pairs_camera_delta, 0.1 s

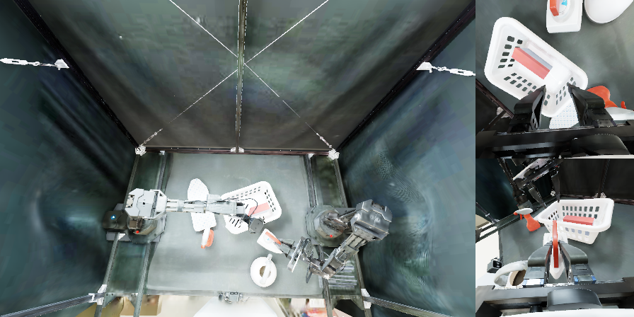R 178 376 940, -83 -37 43, 56 -61 56, 10. L 19 267 969, 19 40 90, -53 81 -25, 47. Camera 1146, 2 -44 -90

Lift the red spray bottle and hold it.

R: position x=-25 y=-18 z=-46 rotation rx=-15.8 ry=+3.0 rz=+18.8 grip=-10 | L: position x=-69 y=+29 z=-26 rotation rx=+2.0 ry=+6.3 rz=+26.4 grip=+1
